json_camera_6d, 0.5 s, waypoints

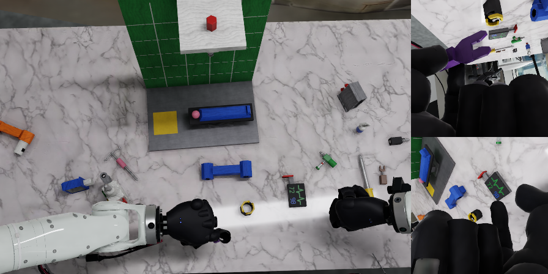R 322 154 998, 8 0 100, 100 -1 -8, 20, tips -13 -143 195, -2 -163 187, -30 -137 94, -13 -136 82, 2 -128 80. L 21 227 981, 42 56 72, 87 -48 -13, 9, tips -24 158 180, -16 163 175, -29 139 85, -18 136 76, 1 130 70. Camera 1124, 0 -29 -96
{"right": {"position": [0.322, 0.154, 0.998], "rotation": [-0.007, -1.000, -0.004, 0.996, -0.007, -0.085], "gripper": 0.020, "thumb": [-0.013, -0.143, 0.195], "index": [-0.002, -0.163, 0.187], "middle": [-0.030, -0.137, 0.094], "ring": [-0.013, -0.136, 0.082], "little": [0.002, -0.128, 0.080]}, "left": {"position": [0.021, 0.227, 0.981], "rotation": [-0.275, -0.675, 0.684, 0.866, -0.483, -0.129], "gripper": 0.009, "thumb": [-0.024, 0.158, 0.180], "index": [-0.016, 0.163, 0.175], "middle": [-0.029, 0.139, 0.085], "ring": [-0.018, 0.136, 0.076], "little": [0.001, 0.130, 0.070]}}

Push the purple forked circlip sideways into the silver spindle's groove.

{"right": {"position": [0.332, 0.165, 1.013], "rotation": [0.004, -0.987, 0.164, 1.000, 0.003, -0.006], "gripper": 0.022, "thumb": [-0.012, -0.143, 0.194], "index": [-0.002, -0.162, 0.187], "middle": [-0.030, -0.137, 0.094], "ring": [-0.013, -0.136, 0.082], "little": [0.002, -0.128, 0.080]}, "left": {"position": [0.086, 0.221, 1.012], "rotation": [-0.162, -0.791, 0.590, 0.953, -0.282, -0.116], "gripper": 0.000, "thumb": [-0.024, 0.158, 0.180], "index": [-0.016, 0.163, 0.175], "middle": [-0.029, 0.139, 0.085], "ring": [-0.018, 0.136, 0.076], "little": [0.001, 0.130, 0.070]}}
